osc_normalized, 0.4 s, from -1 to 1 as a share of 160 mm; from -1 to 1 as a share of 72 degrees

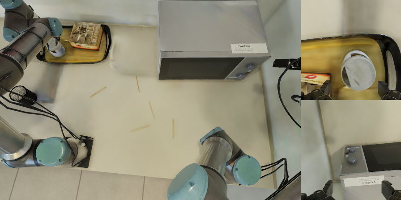R 379 -462 428, 48 0 -88, 0 100 0, 88. L 600 616 127, 14 0 -99, 0 100 0, 87. Camera 11 9 1012, 30 1 -95, 9 -100 1

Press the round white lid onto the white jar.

[0.000, 0.000, 0.000, 0.000, 0.000, 0.000, -1.00, 0.110, -0.111, 0.086, 0.000, 0.000, 0.000, -1.00]
